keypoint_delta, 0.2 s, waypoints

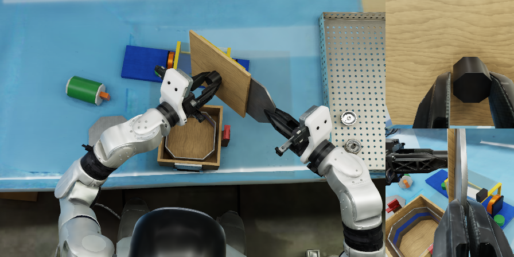R 145 729 208, -68 25 69, 74 18 65, 4. L 38 753 284, 73 19 66, 68 -24 -69, 26. Camera 955, 0 97 24, 100 0 0

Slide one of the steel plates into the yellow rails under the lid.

R490506509501499501495498496 L500500500482506518518494482
